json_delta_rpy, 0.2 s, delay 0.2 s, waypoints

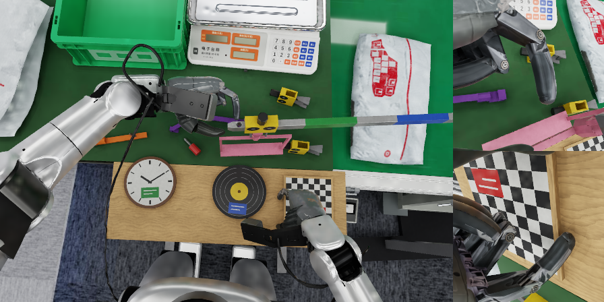R 257 -149 22, -20 0 -98, 98 -1 -20, 59, tips 74 120 121, 70 161 133, 26 100 80, 22 99 84, 8 124 87. L 404 -10 228, -52 -69 -50, -79 61 -2, 30, tips 41 -132 115, 23 -139 147, -11 -109 87, -17 -112 85, -26 -133 88. Camera 209 -22 908, 20 2 -98, 9 -100 0

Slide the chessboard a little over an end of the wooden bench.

{"right": {"position": {"x": 0.0, "y": 0.0, "z": -4.0}, "grip": 0.55, "thumb": {"thumb_x": 0.0, "thumb_y": -0.1, "thumb_z": 0.0}, "index": {"index_x": 0.0, "index_y": 0.1, "index_z": 0.0}}, "left": {"position": {"x": -0.6, "y": -0.6, "z": 0.0}, "rotation": {"roll": 0.8, "pitch": 0.4, "yaw": 0.2}, "grip": 0.32, "thumb": {"thumb_x": -0.1, "thumb_y": -0.3, "thumb_z": -0.4}, "index": {"index_x": 0.0, "index_y": 0.2, "index_z": -0.1}}}
